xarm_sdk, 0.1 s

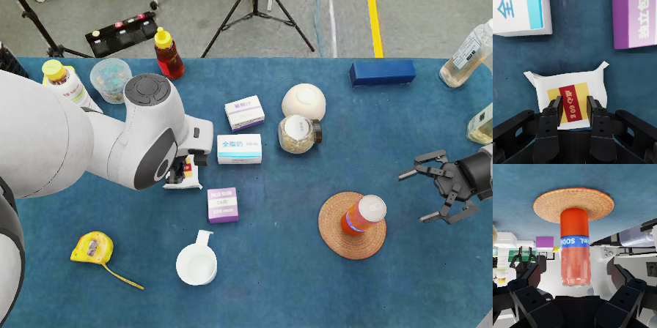R 358 -341 122, -30 88 -36, -95 -32 3, 85. L 441 156 41, 0 2 -100, -100 0 0, 30. Camera 134 -4 831, 38 1 -93, 3 -100 0
right.set_servo_cartesian([357.6, -340.8, 121.6, 175.5, 68.6, -75.7])
right.set_gripper_position(848)
left.set_servo_cartesian([441.3, 156.5, 41.4, 179.9, 0.9, -90.2])
left.set_gripper_position(297)

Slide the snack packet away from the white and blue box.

right.set_servo_cartesian([357.6, -341.0, 121.6, 175.2, 68.6, -76.0])
right.set_gripper_position(850)
left.set_servo_cartesian([435.7, 212.4, 35.4, 180.0, 0.1, -90.6])
